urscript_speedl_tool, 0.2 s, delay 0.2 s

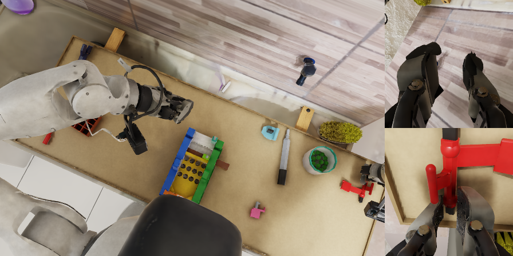R 512 1024 72, 3 100 -1, -94 3 34, 13. L -21 801 223, 73 68 5, -48 47 74, 22. Camera 1060, 0 98 21, 100 0 0

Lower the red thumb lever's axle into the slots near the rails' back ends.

speedl(in_tool([-0.002, 0.014, -0.122, -0.04, -0.06, 0.00]), a=5) # right
rq_move(255) # right
speedl(in_tool([-0.034, -0.088, 0.059, 0.00, 0.00, 0.00]), a=5) # left
rq_move(206) # left
